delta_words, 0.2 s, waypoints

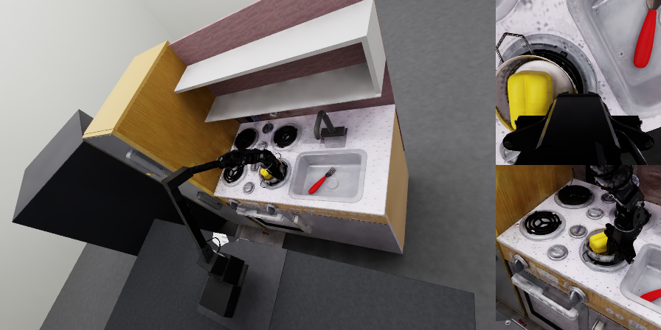R -316 694 481, -7 99 9, 65 11 -76, 21. Camera 731, -44 69 57, 84 54 0

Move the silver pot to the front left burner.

R left 1 down 6 away 1 tipaway 0 close 21
